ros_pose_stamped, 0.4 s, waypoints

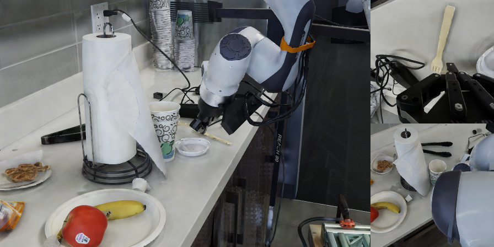R 375 -508 29, 22 -56 -80, 57 74 -36, 3. Camera 307 683 502, 9 -93 -36, -100 -10 0
pose: {position: {x: 0.3751, y: -0.5076, z: 0.0294}, orientation: {x: 0.261, y: 0.911, z: -0.252, w: 0.194}}
gripper: {position: 0.0029}

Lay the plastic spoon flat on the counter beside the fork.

pose: {position: {x: 0.3772, y: -0.5074, z: 0.0208}, orientation: {x: 0.259, y: 0.913, z: -0.248, w: 0.196}}
gripper: {position: 0.0004}
